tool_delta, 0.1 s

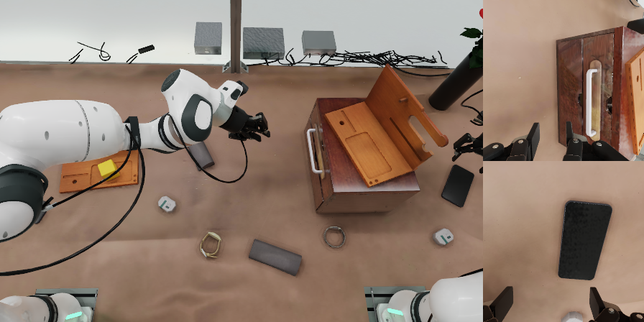R 788 903 444, -16 94 -29, 87 -1 -50, 88. L 85 805 495, 70 72 3, 72 -70 2, 34. Camera 1021, 2 89 45, 100 -2 0

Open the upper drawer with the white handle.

R513514519503499502500 L499526536491500500501
